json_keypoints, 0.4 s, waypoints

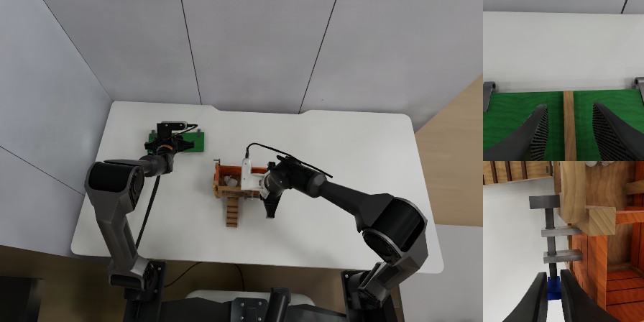R 244 -31 114, 4 16 -99, 100 -3 4, 10. L 469 292 59, 77 5 -64, 7 -100 0, 35. Camera -32 36 968, 42 1 -91, 4 -100 1
{"right": {"points": [238.8, -49.9, 232.8, 228.8, -30.7, 113.9, 258.4, -31.6, 115.0]}, "left": {"points": [377.0, 285.2, 136.4, 470.7, 264.2, 59.4, 466.9, 319.1, 59.4]}}

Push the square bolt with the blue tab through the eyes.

{"right": {"points": [239.2, -41.3, 233.9, 231.0, -23.1, 114.9, 257.0, -23.9, 115.8]}, "left": {"points": [376.9, 285.2, 136.4, 470.8, 263.7, 59.5, 466.9, 319.5, 59.5]}}
